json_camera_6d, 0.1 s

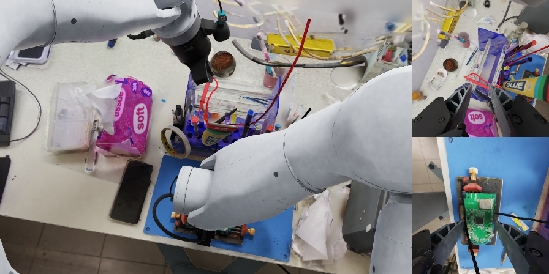R 13 184 735, 5 36 93, 18 -92 35, 55. L 0 -132 669, 30 32 90, 20 90 -38, 32. Camera 790, 0 -39 -92
{"right": {"position": [0.013, 0.184, 0.735], "rotation": [-0.981, -0.154, 0.115, 0.184, -0.920, 0.346], "gripper": 0.055}, "left": {"position": [0.000, -0.132, 0.669], "rotation": [0.932, -0.299, -0.204, 0.205, 0.900, -0.385], "gripper": 0.032}}

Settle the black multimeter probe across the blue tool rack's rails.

{"right": {"position": [0.011, 0.195, 0.733], "rotation": [-0.982, -0.152, 0.117, 0.185, -0.907, 0.377], "gripper": 0.044}, "left": {"position": [0.017, -0.086, 0.652], "rotation": [0.941, -0.300, -0.160, 0.222, 0.899, -0.377], "gripper": 0.032}}
